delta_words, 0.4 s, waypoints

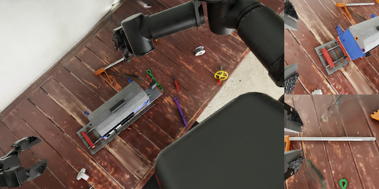R -98 825 438, -17 98 14, 52 21 -83, 37. L -381 746 -15, 34 85 41, 26 34 -91, 69. Camera 953, 0 96 27, 100 0 0

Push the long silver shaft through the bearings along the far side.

R left 1 down 80 away 28 tipaway 2 cw 1 tipright 1 open 1 L open 1
